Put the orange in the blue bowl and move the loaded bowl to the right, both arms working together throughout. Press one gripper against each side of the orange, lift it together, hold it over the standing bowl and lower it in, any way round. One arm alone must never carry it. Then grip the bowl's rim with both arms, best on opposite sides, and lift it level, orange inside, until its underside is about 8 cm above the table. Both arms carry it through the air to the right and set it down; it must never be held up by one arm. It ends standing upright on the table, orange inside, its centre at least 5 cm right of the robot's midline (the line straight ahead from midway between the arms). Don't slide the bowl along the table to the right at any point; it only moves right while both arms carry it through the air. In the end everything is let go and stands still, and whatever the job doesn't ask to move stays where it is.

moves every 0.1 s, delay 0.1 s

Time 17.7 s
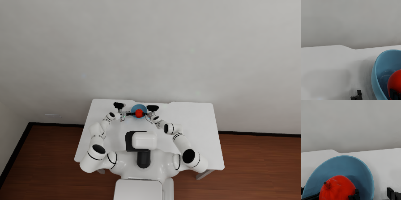C555 R485824437470572563595529512059e528725353 L451825439538575555592476470059e415733349

R488501493499497502500 L518496497499502497500
R489502492498498502500 L519496498499503497500
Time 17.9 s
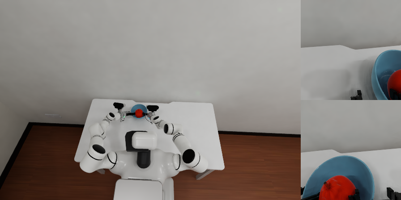C555 R485824438470572563595529512059e528725353 L451825439538575555592475470059e415733349

R489502492498498502500 L519496498500504497500
R489502492498498501500 L519496497499502496500
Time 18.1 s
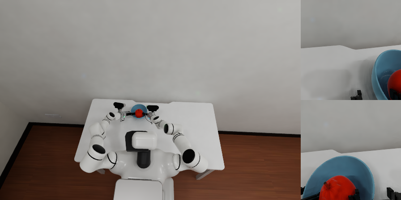C555 R485824438470572563595529512059e528725353 L451825439538575555592476469059e415733349

R489502492498497501500 L518496497499502496500
R488502492499497502500 L518496497500503497500
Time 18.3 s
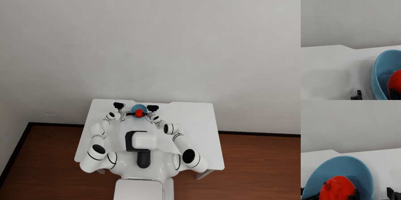C555 R485824438470572563595529512059e527725353 L451825439538575555592475469059e415733349

R488501492499497502500 L518496497499502496500
R494501495498498502500 L510498498499502497500
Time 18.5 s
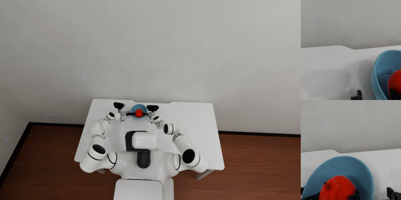C555 R485824438470572563595529512059e528725353 L451825439538575555592476469059e415733349

R499501498498498502500 L504500499500502497500
R503502500 L501501500500501497500
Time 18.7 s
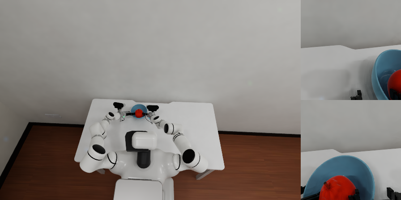C555 R485824437469572562595529513059e528725353 L451826439539574554591475468060e417733350

R501497503501502499495 L502496502498493501494
R499493505503505497494 L502492506497489505493
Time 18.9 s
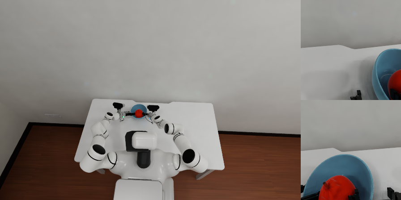C555 R485824438469572562595530513060e528725354 L450826439539574554592473470060e418732351

R497495502502503498500 L503491503500493507495e478484505
R497496501501503498486 L503493502500495507485e490477514
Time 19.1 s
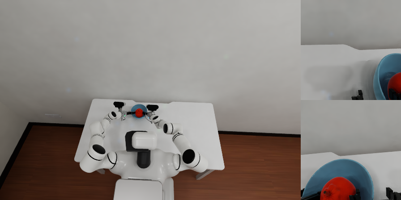C555 R485823439472571564596527511055e527724353 L450825440533577555594475479055e414730351

R498497501501503498487 L503492503500495507486
R496494502502504498492 L502488508500492510491
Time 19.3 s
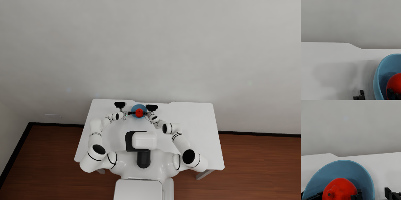C555 R485822439475571565596526509047e525724353 L451824440527579555596478485046e413726354

R499496502501503498460 L500490507501496508460
R498498501500501500460 L500492506502499506460
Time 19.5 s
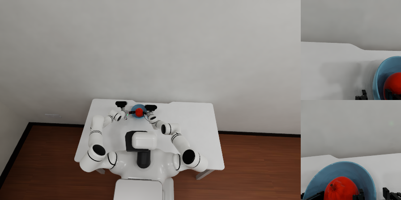C555 R485821439478571567597524507036e524724353 L451823441521580556598481490034e414722357

R500500500500501501471 L500495504502502504474
R498500499500500501491 L501499501500500500493
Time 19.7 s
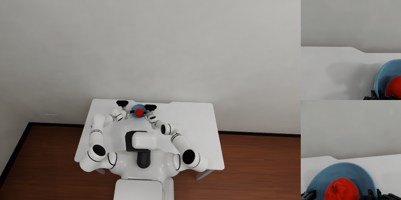C555 R485821440479571567597524506008e523724352 L451822442518580557598485490007e415721358

R498500499500499500493 L501499501500500500494
R498499500500499500493 L501499501500500500494
